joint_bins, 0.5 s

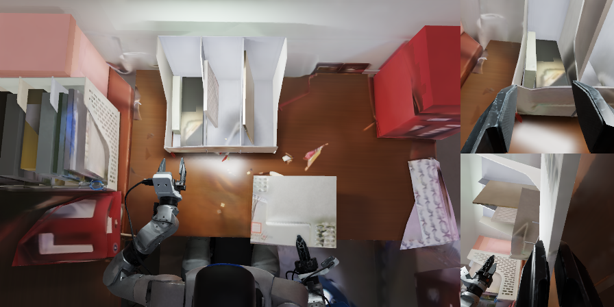R joints 47 0 -27 -16 74 38 50, 121 -207 69, 98 21 -7, -1 -26 -96, 5. L joints -8 52 -14 -41 -65 22 47, 327 161 153, 97 -2 -25, 0 -99 11, 45. Camera 159 -3 1176, 19 0 -98, 1 -100 0

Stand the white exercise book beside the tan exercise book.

130 130 121 103 126 118 121 0 128 128 128 128 128 128 128 141
